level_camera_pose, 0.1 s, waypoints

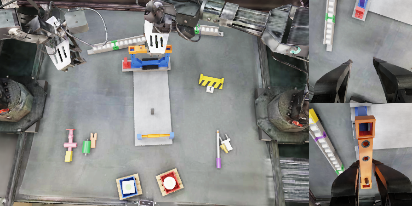R -7 650 384, -13 99 0, 4 0 -100, 18. L -214 611 335, 38 91 16, 40 -1 -92, 35. Camera 784, 1 96 29, 100 -1 0
R498662346487599500504500400018 L447653334538591516540499408035

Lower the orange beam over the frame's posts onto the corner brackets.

R498664346487599499505500400000 L447653334538591516540499408036
